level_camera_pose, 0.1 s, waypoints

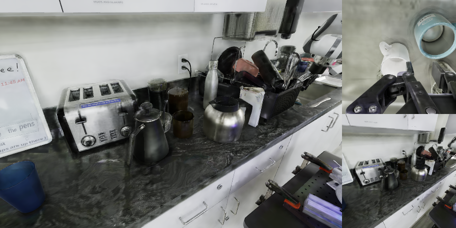R 839 405 996, -10 98 18, -85 1 -53, 33. Camera 583, -1 50 87, 100 3 0
R710601499490598518415501447033

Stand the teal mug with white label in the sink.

R711583493490598516414500449073
